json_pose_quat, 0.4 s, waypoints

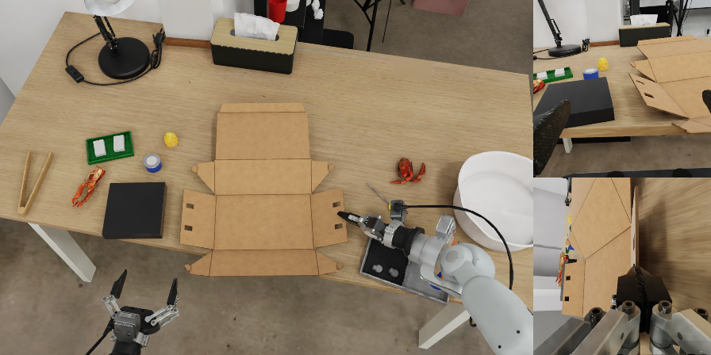R 650 -146 36, 41 82 -39, 8 -46 -88, 3. L 429 232 110, 99 -1 -12, -1 -100 2, 100. Camera 170 -43 1049, 48 7 -88, 15 -99 0
{"right": {"position": [0.650, -0.146, 0.036], "rotation": [0.512, -0.832, 0.077, -0.200], "gripper": 0.003}, "left": {"position": [0.429, 0.232, 0.110], "rotation": [0.010, 0.748, 0.002, 0.664], "gripper": 0.100}}

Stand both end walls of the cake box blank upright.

{"right": {"position": [0.646, -0.139, 0.035], "rotation": [0.512, -0.831, 0.081, -0.201], "gripper": 0.000}, "left": {"position": [0.452, 0.235, 0.102], "rotation": [0.126, 0.791, 0.051, 0.596], "gripper": 0.060}}
